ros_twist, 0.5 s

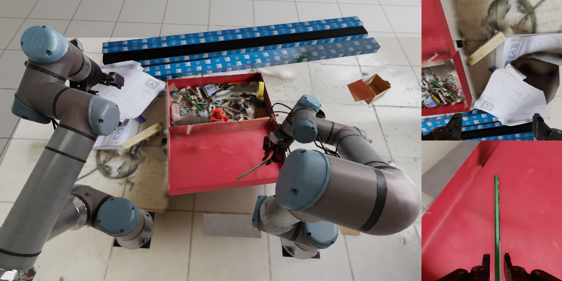R 294 -201 72, -31 32 -89, 82 57 -8, 20. L 371 388 410, 46 2 -89, -1 100 2, 88. Camera -168 24 1023, 50 2 -87, 5 -100 1

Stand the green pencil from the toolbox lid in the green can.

right_twist: {linear: {x: 0.000, y: 0.002, z: 0.000}, angular: {x: 0.00, y: 0.00, z: 0.00}}
right_gripper: {position: 0.000}
left_twist: {linear: {x: 0.000, y: 0.000, z: 0.000}, angular: {x: 0.00, y: 0.00, z: 0.00}}
left_gripper: {position: 0.088}
